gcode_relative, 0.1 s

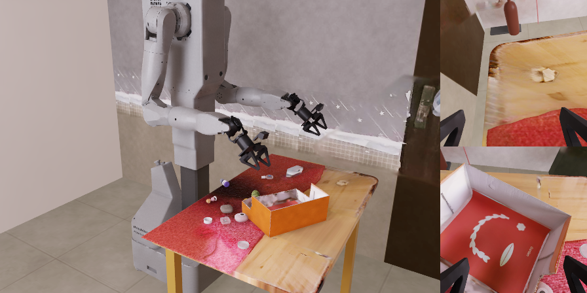R 593 -273 224, 78 -6 -63, 3 -99 13, 89. L 596 297 227, 78 10 -61, 2 -99 -14, 89. Base. Head 0 66. Camera 1394 -1646 884, -56 75 -34, 80 60 0

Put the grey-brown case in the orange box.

T1 G91 G1 X-2.1 Y-1.1 Z-1.4 A0.0 B0.5 C0.8 S84.1
